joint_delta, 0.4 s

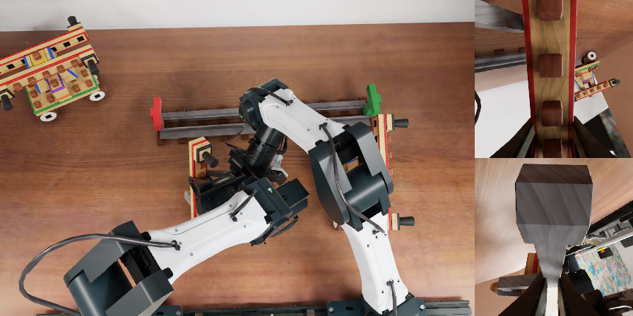R joints 29 137 103 -86 -45 79, 250 29 80, -65 45 -61, -73 -57 37, 11. L joints -57 102 67 -70 -58 96, 266 100 159, 63 57 -52, -47 82 33, 31. Camera 31 29 898, 35 0 -94, -3 -100 -1

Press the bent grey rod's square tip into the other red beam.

R499469450511504465489 L506503498493401494469
